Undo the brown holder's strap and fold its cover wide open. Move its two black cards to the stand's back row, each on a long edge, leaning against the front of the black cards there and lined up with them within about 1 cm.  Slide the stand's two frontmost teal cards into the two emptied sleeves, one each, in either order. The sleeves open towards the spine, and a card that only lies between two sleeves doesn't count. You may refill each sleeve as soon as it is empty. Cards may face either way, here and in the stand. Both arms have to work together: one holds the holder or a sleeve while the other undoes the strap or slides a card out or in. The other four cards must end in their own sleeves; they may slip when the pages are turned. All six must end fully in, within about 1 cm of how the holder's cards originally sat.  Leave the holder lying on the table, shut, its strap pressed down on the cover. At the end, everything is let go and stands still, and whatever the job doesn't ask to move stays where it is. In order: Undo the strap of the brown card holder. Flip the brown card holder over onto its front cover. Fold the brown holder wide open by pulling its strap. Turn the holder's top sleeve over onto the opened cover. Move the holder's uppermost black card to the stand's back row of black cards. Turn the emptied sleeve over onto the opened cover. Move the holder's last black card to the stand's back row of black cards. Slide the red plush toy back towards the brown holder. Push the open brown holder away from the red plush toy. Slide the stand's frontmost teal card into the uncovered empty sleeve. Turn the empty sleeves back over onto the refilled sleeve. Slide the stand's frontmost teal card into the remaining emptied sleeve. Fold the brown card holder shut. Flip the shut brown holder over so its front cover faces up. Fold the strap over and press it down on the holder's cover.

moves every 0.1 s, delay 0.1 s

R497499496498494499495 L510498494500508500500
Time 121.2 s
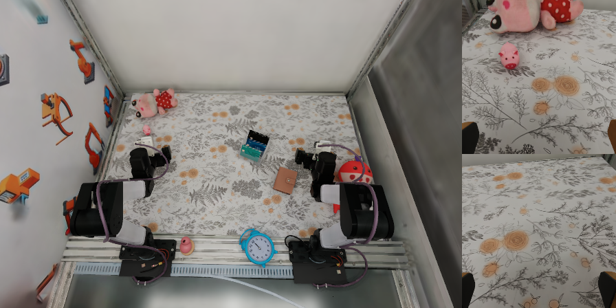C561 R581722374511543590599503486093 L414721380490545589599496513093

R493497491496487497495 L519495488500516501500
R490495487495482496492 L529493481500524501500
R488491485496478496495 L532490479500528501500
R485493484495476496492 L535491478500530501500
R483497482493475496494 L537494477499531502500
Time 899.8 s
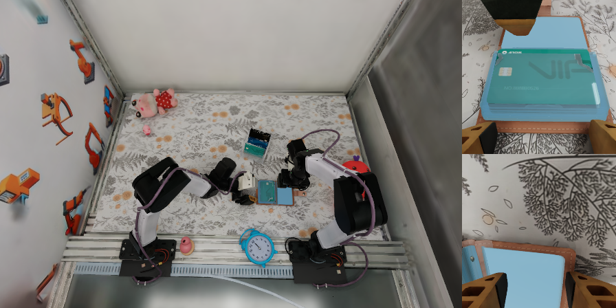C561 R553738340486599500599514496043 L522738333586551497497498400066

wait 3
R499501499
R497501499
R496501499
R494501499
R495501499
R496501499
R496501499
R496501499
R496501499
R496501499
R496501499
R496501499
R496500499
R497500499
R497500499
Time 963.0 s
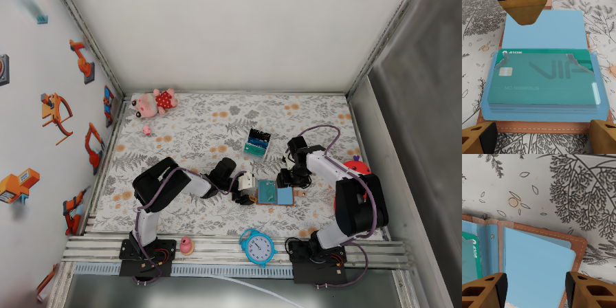C561 R550734338481598498598519509043 L522738333586551497497498400066

R505503504509503498500
R506503505510503497500
R506504504510503497500
R507504504508503497500
R508504505506504496500
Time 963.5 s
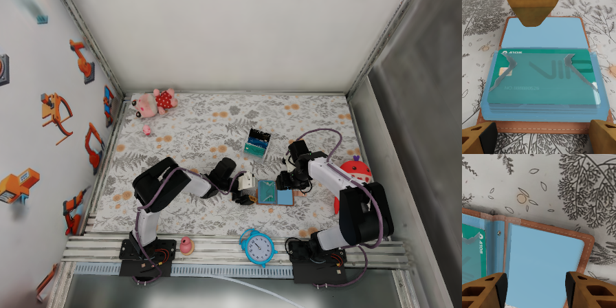C561 R550734337479598505597520510043 L522738333586551497497498400066

R508504505505504496500
R509505504504503496500
R509505503503503495500
R509504503503503495500
R509504503503503495500
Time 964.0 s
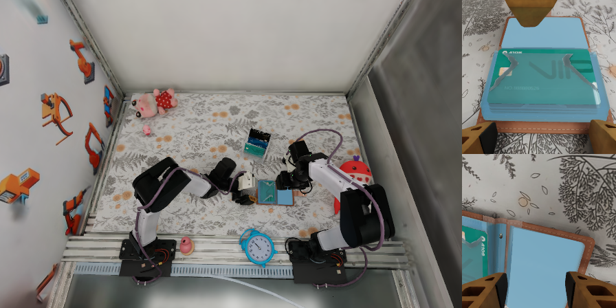C561 R550734338479598506597520510043 L522738333586551497497498400066

R509504503503503495500
R509504503503503495500
R509504503503503495500
R509504502503503496500
R508503502502502496500
R506501503502501497500
R505500503502501497500
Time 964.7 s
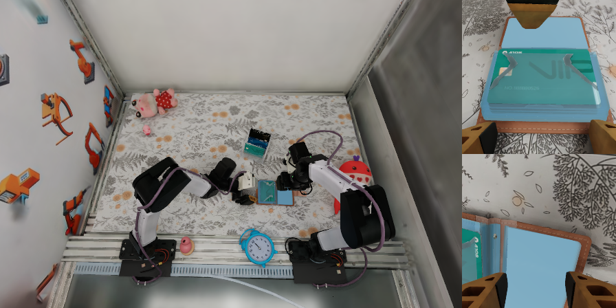C561 R550734338481598507598519508043 L522738333586551497497498400066

R504500503
R504500503
R504500502
R504500502
R504500502
R504500502
R504500502
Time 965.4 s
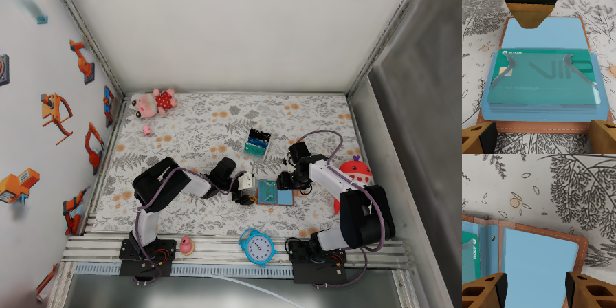C561 R551734338481598508598518508043 L522738333586551497497498400066

R503500502
R502501501
hold
hold
hold
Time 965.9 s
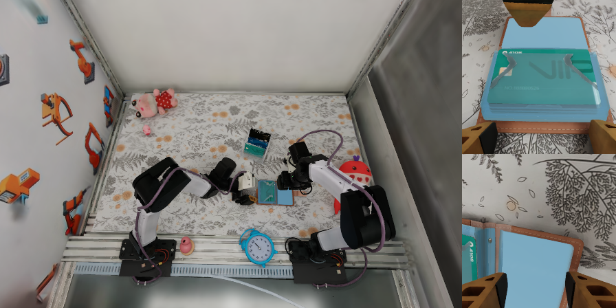C561 R551735339483598509598516508043 L522738333586551497497498400066

hold
R503499499502494502500
R504498498505487503500
R506496498507481505500
R506495499508478506500
R504495500508475507500
R501495499508474508500
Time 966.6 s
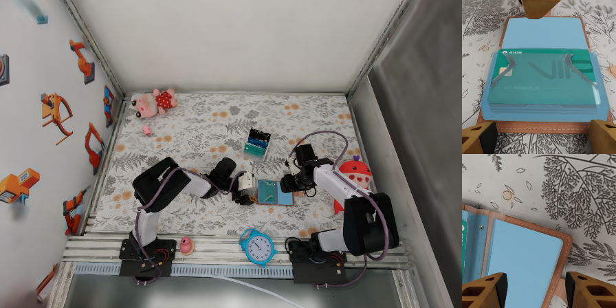C561 R555734338480597513595516525043 L522738333586551497497498400066

R500495498508473509500
R499494498509473509500
R499494498509472510500
R498494497509472510500
R498493497509472510500
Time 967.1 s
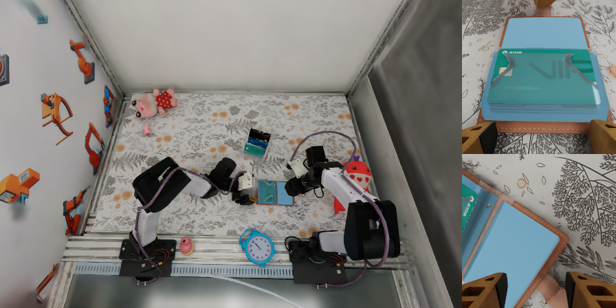C561 R557733337470594515583518552043 L522738333586551497497498400066

R498493495509472510500
R498493494509472510500
R498493493508472510500
R497493491507472511500
R497493490506472511500
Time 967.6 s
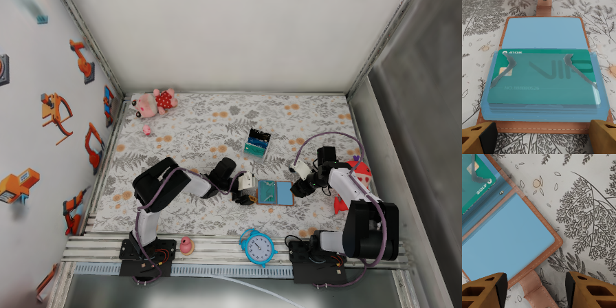C561 R560731337461590517564514576043 L522738333586551497497498400066

R497493492506472511500
R497492493506472511500
R497490495507473512504
R497489495507473512500
R497489494507473513500
